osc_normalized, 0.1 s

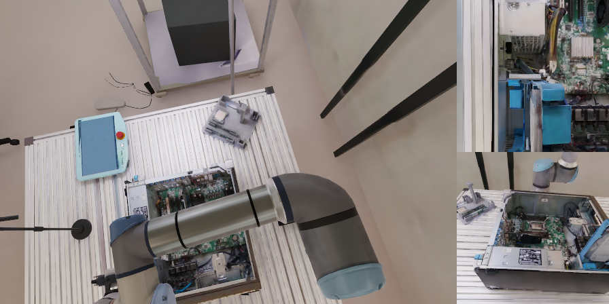R 583 129 289, -3 -4 -100, -100 7 3, 26. Camera 296 37 1114, -8 -28 -96, -96 27 0

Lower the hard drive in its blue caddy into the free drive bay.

[0.000, -0.008, -0.034, 0.010, 0.001, 0.000, 1.00]
